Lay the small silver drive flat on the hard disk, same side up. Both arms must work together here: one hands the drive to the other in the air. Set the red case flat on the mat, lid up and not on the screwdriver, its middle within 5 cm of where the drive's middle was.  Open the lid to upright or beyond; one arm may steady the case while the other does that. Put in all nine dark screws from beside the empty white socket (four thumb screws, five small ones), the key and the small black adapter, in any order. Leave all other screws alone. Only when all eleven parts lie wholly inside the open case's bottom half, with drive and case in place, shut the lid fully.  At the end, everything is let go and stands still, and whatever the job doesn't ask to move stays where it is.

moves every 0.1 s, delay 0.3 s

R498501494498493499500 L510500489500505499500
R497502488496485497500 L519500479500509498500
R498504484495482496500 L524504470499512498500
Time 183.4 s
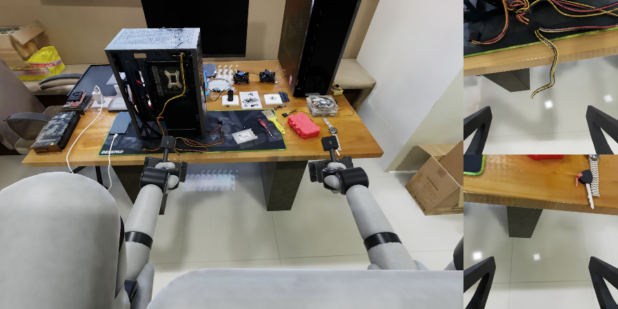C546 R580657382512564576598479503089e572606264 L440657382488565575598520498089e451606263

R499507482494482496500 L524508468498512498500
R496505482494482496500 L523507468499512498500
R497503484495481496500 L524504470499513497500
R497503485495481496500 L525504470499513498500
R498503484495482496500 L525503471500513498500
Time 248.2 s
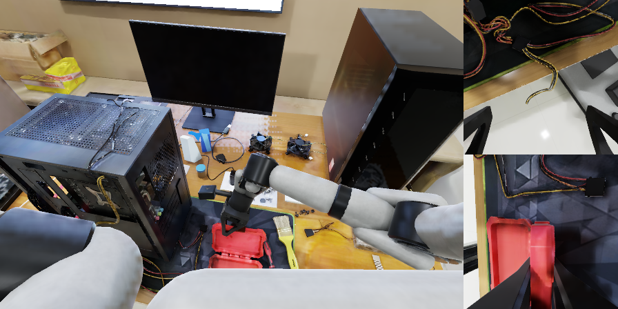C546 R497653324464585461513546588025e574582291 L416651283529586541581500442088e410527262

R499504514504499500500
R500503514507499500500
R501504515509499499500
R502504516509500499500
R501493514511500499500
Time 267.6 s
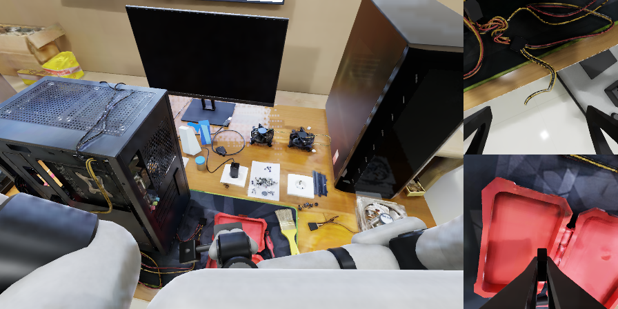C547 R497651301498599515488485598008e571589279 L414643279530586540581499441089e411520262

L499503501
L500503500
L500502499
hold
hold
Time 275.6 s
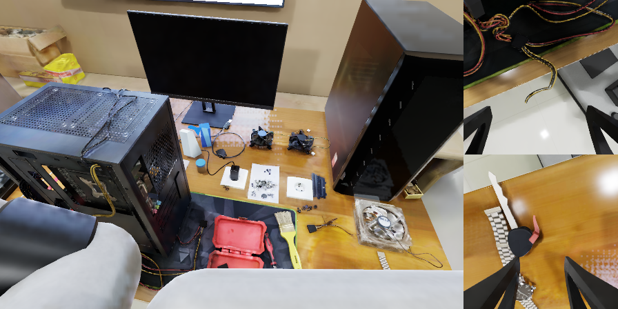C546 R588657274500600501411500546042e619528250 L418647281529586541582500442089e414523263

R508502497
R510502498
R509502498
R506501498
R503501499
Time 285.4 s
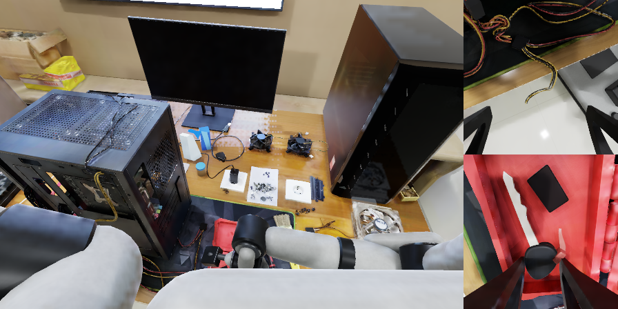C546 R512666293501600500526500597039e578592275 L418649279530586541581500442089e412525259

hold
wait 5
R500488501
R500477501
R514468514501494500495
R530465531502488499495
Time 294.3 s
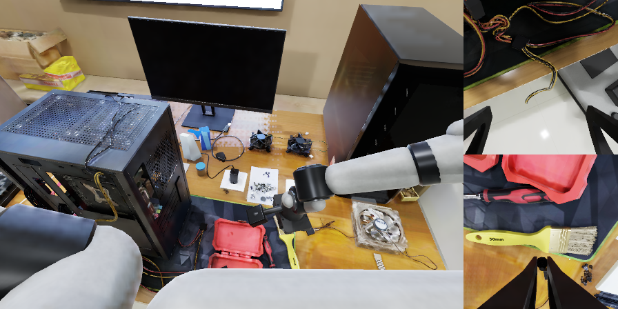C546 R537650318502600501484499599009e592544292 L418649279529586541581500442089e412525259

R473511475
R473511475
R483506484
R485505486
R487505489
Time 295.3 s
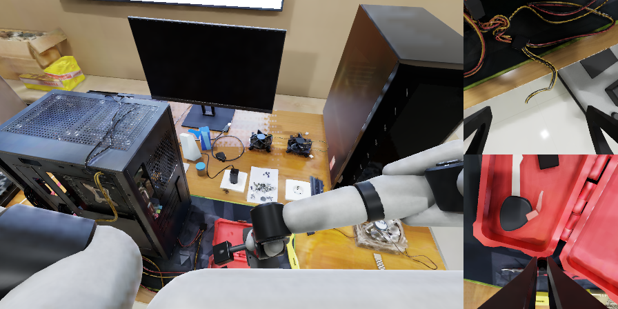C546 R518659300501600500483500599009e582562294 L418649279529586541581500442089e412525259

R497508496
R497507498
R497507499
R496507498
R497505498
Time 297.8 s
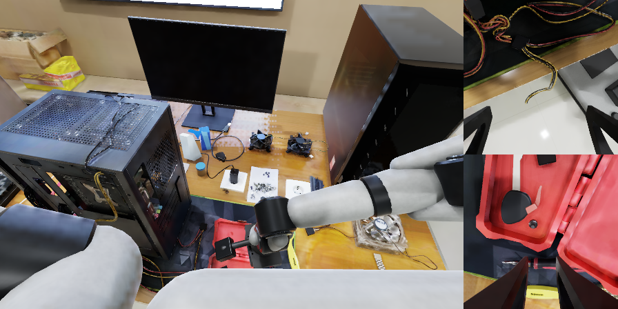C546 R524653307501600500484500599027e585556294 L418649279529586541581500442089e412525259

R520493519
R528498526
R529503529
R526507524
R525508523
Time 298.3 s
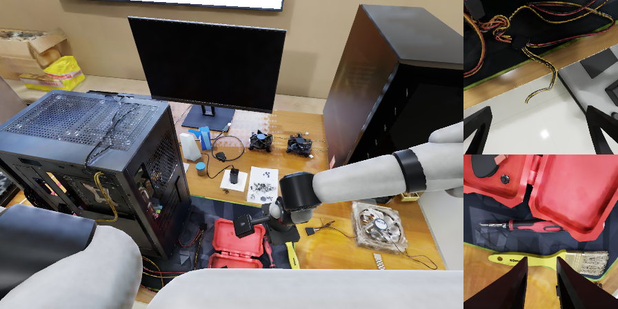C546 R532649314500600499484501599027e591545293 L418649279529586541581500442089e412525259

R526509524
R526508525
R524508525
R523509524
R523510522
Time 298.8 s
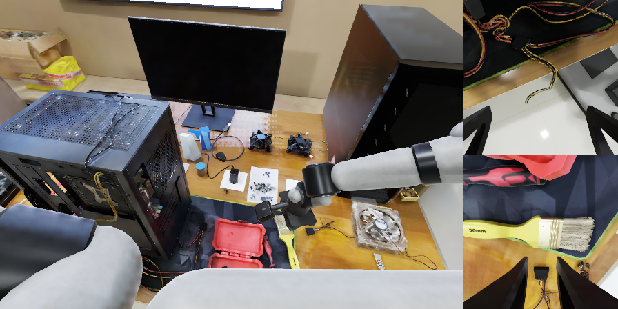C546 R546654327500600500484500599027e593542291 L418649279529586541581500442089e412525259

R524510522
R514505513
R511505512
R510506512
R513505515
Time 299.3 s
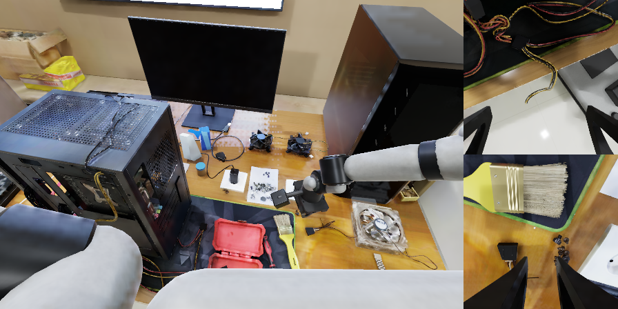C546 R558658338501600500484500599027e594544291 L418649279529586541581500442089e412525259

R506502508
R502502506
R502502507
R504502508
R504501506
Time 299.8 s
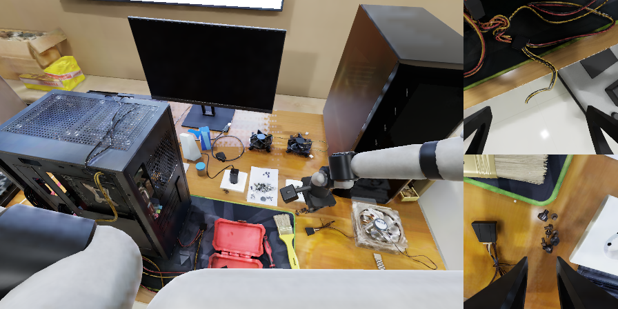C546 R565661343501600500485500599027e594546291 L418649279529586541581500442089e412525259

R501501505
R500501505
R501501506
R501501505
R499500503
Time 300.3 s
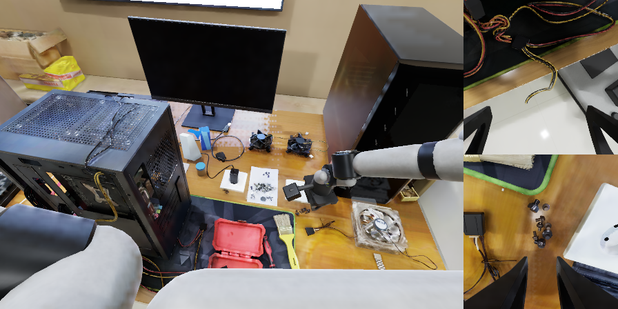C546 R568662347501600500485500599027e593547292 L418649279529586541581500442089e412525259

R497499501
R495498501
R496498501
R497499501
R498499501
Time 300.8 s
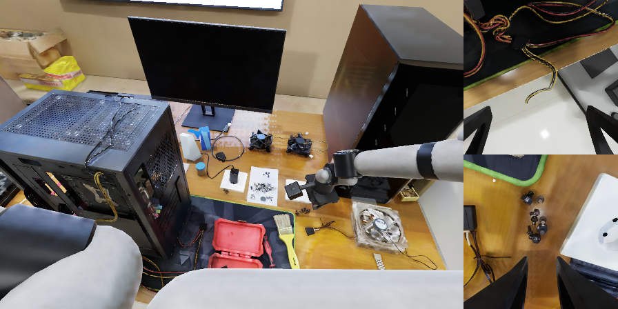C546 R569663348501600500485500599027e593548292 L418649279529586541581500442089e412525259

hold
hold
hold
hold
R499504497500501499500
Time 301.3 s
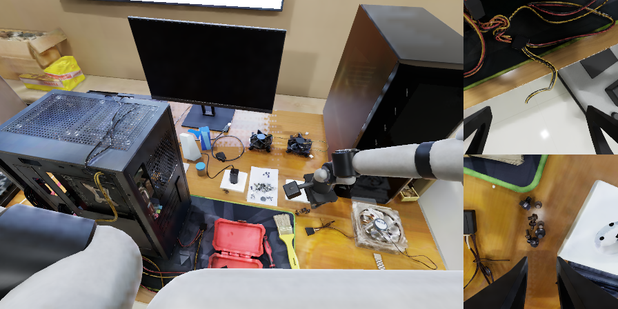C546 R568663348500600500484500599027e592548292 L418649279529586541581500442089e412525259

R498507495
R496509494
R498507496
R500506500
R502507501
R501507501
R500507501
R499503503501500500495
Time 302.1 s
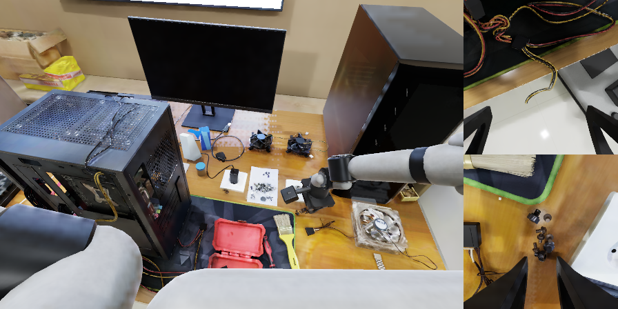C546 R567667346501600498485502599027e591551292 L418649279529586541581500442089e412525259

R499500503501500500495
R498499502501500501492
R499499502501500501492
R500499502501500500492
R500499501501500500494
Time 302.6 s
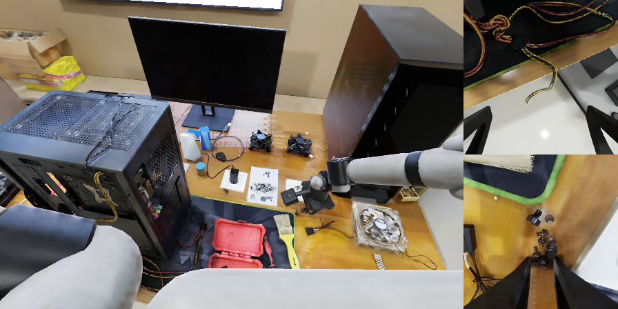C546 R567669346502600498485502599020e591553292 L418649279529586541581500442089e412525259

R501499501501501500495
R500499501501500500495
R500499500500500500495
R500499500500500500495
R500499500500500500506
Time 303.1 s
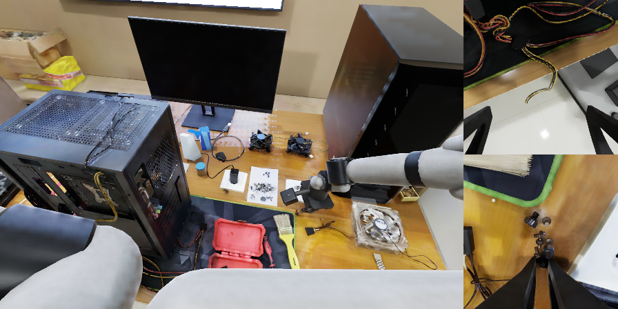C546 R567669346501600499485501599011e591553292 L418649279529586541581500442089e412525259

hold
hold
hold
R499486500
R499473500
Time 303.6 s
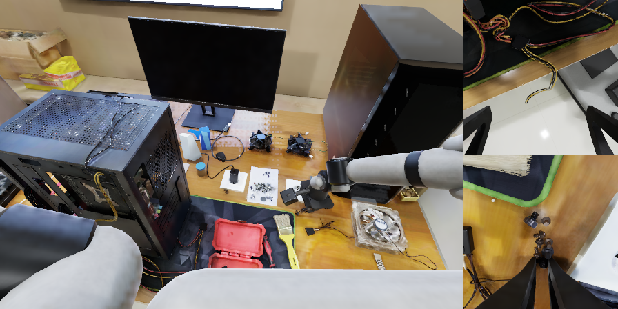C546 R567669346501600499485501599011e591551292 L418649279529586541581500442089e412525259

R488465492
R479464482
R467468473
R465469474
R473475479
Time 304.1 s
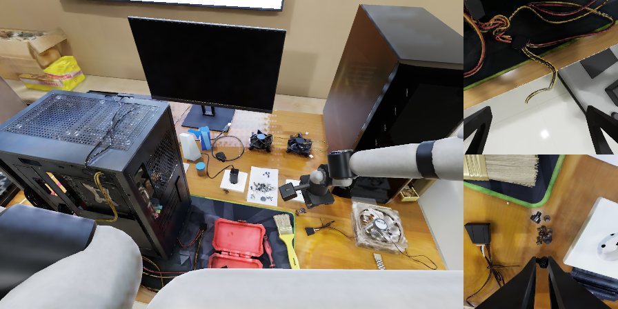C546 R561657342501600499485501599011e593545292 L418649279529586541581500442089e412525259

R478480484
R479489483
R475494480
R472500479
R471503479
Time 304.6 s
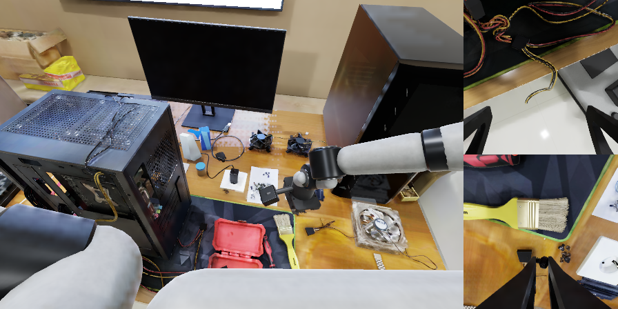C546 R546647331501600499485501599011e593539292 L418649279529586541581500442089e412525259

R472508477
R472510477
R472511477
R471511477
R471510478
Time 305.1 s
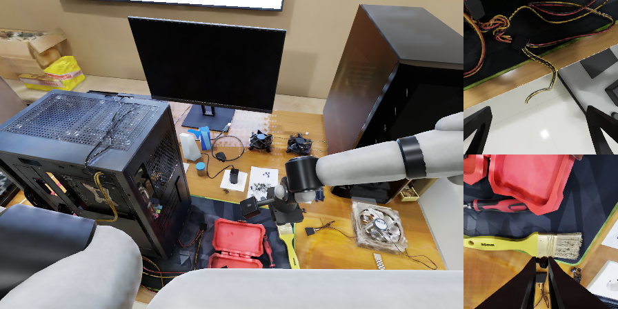C546 R533648322501600500485500599011e589544294 L418649279529586541581500442089e412525259

R471509478
R471509479
R471509479
R472510478
R472510479
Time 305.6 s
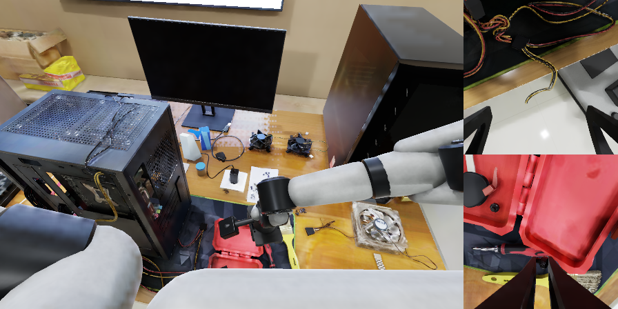C546 R520654312501600500484500599011e582555296 L418649279529586541581500442089e412525259

R482506487
R484506489
R486507491
R484509488
R489505491
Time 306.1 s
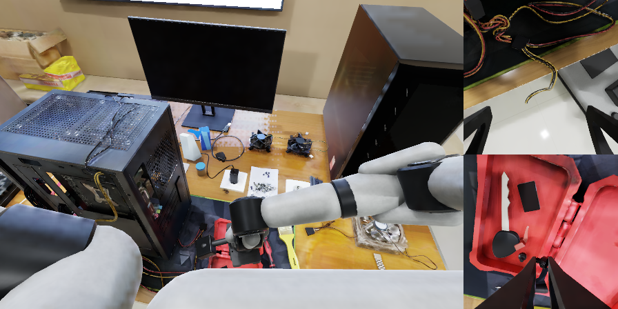C546 R509657304501600499484501599011e574565296 L418649279529586541581500442089e412525259

R496507497
R499509500
R499510499
R498509498
R497508499e495499501
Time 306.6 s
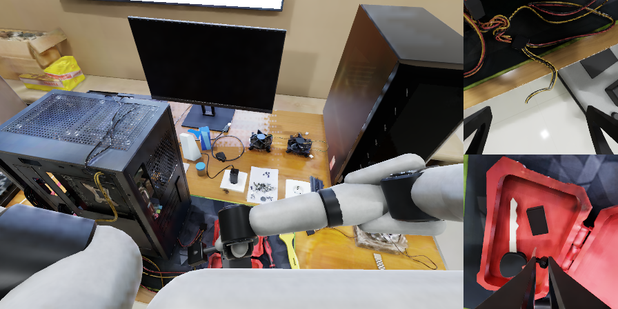C546 R504661301501600499485501599011e570570295 L418649279529586541581500442089e412525259

R497508499e494499501
R497507498
R498505500
R499503499501500501514
R499501499500500501509
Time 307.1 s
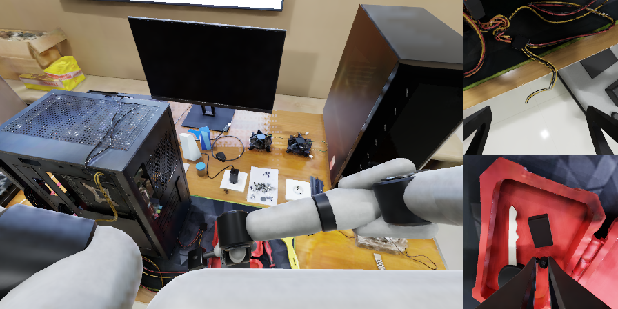C546 R504665301502600499485501599011e568571295 L418649279529586541581500442089e412525259

R499501499500500501505
hold
hold
hold
hold
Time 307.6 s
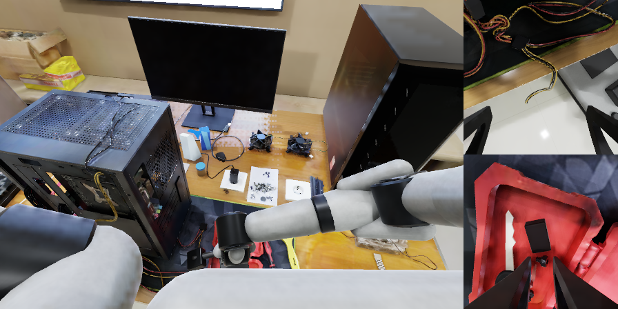C546 R503666300501600500485501599020e568571295 L418649279529586541581500442089e412525259

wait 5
R500487500
R500474500
R514466514500497499511
R530465530501495499511
R539470534501495497508
R537475528500495497500
R530484523499495499500
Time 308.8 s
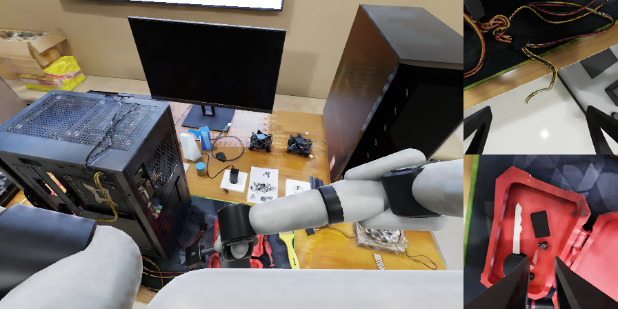C546 R506655304499600500481500598029e572563296 L418649279529586541581500442089e412525259

R528489523500495499500
R531497525500496498500
R530503523500496498500
R530508523500496499500
R529510521499495499500
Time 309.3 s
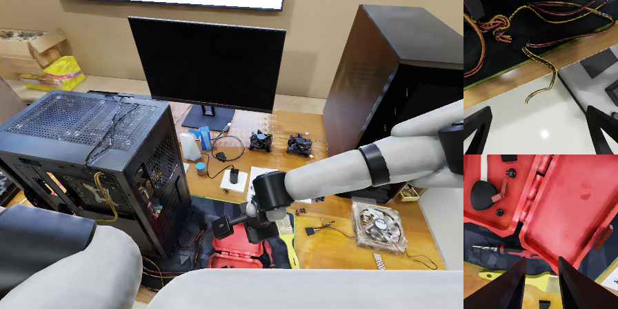C546 R521649316500600500472500596030e581546298 L418649279529586541581500442089e412525259

R529510522499496498500
R528509522500496499500
R527509521500496499500
R529510520499496498500
R528510520499496498500
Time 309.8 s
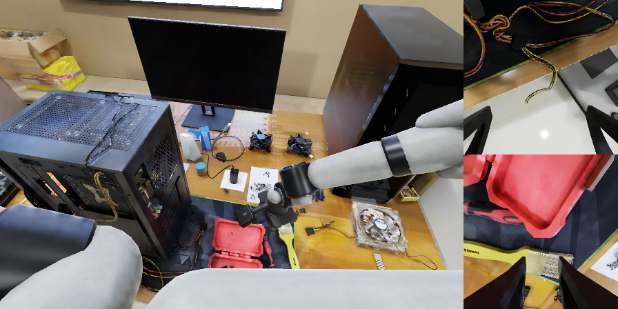C546 R532653327500600501465499594030e585541296 L418649279529586541581500442089e412525259

R527510520499496499500
R525511517498496499500
R521509515499497499500
R516506512
R508503505
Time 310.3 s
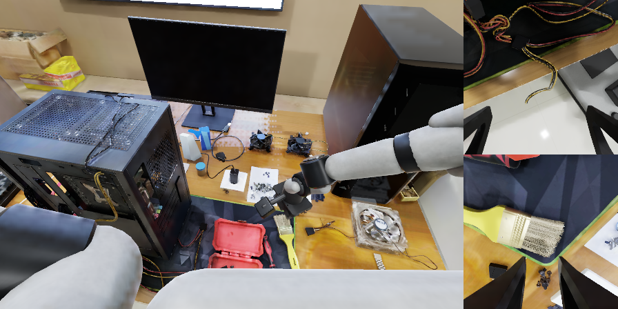C546 R547659339501600501456500590030e586542296 L418649279529586541581500442089e412525259

R507502505499499500500
R507503506
R510503507499499499500
R507502504
R504502503499498500500
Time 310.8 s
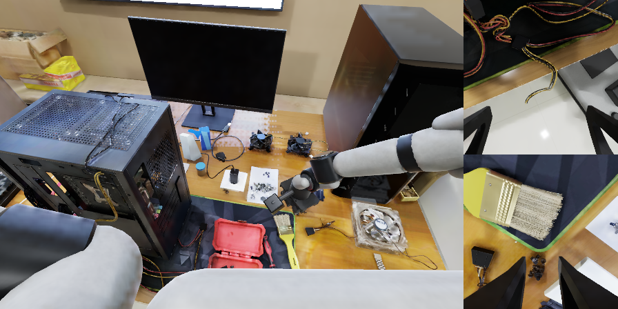C546 R551661343500600501454499589030e587544295 L418649279529586541581500442089e412525259

R504502504
R505502504
R504501504
R501500502
hold
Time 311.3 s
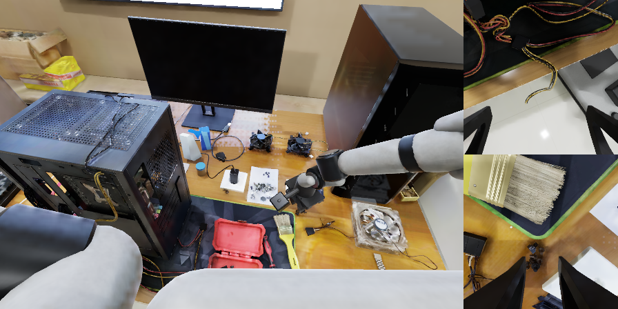C546 R556662345500600501453499588030e587545295 L418649279529586541581500442089e412525259

R498500499
hold
hold
hold
hold
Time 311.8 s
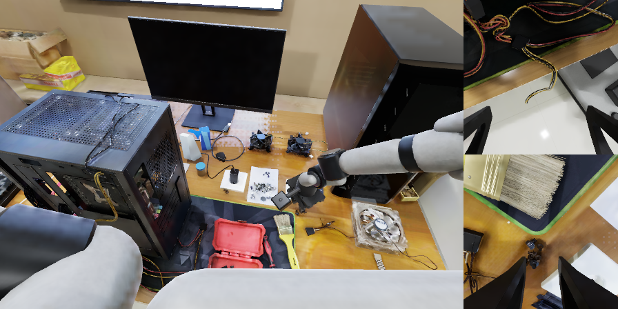C546 R557663346500600501453500588030e586545295 L418649279529586541581500442089e412525259

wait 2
R508501502500499500495
R515503504500499500495
R518504503
R516504501
R512503501
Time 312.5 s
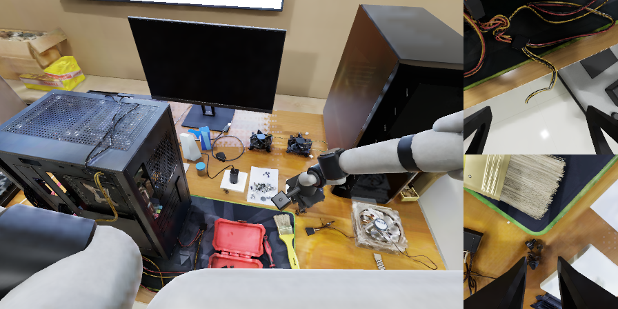C546 R558663347500600500451500587025e586546295 L418649279529586541581500442089e412525259

R506505501
R503506501
R501508500
R498508500
R497507501
